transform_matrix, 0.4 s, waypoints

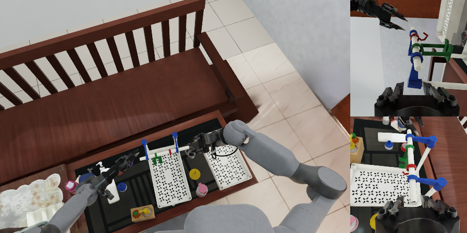R 468 -20 301, 10 58 -81, 95 19 25, 34. L 462 242 271, 66 -75 -3, -5 -1 -100, 39. Camera 65 52 1461, 44 -1 -90, -3 -100 -1
right matrix: -0.297 0.950 0.096 0.468 0.794 0.190 0.577 -0.020 0.530 0.248 -0.811 0.301; gripper: 0.034
left matrix: -0.748 -0.048 0.662 0.462 -0.662 -0.009 -0.749 0.242 0.042 -0.999 -0.025 0.271; gripper: 0.039

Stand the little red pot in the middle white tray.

right matrix: -0.298 0.950 0.096 0.467 0.794 0.191 0.578 -0.026 0.530 0.248 -0.811 0.312
left matrix: -0.748 -0.049 0.662 0.462 -0.662 -0.009 -0.749 0.242 0.042 -0.999 -0.026 0.271
